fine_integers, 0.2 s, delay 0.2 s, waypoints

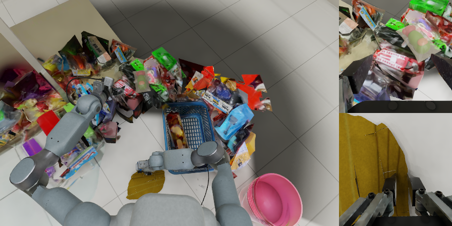R 295 156 16, -4 32 -95, 98 17 1, 18. L 699 309 400, 74 -19 -64, -26 -97 0, 87. Camera 79 4 1519, 38 1 -92, 5 -100 1
29495,15631,1618,-18480,-22086,-3227,1829,69863,30942,39960,27332,-3565,12726,8724

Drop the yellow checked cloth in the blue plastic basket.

29242,14894,2187,-18559,-22063,-2952,0,69902,30988,40043,27393,-3412,12785,8779
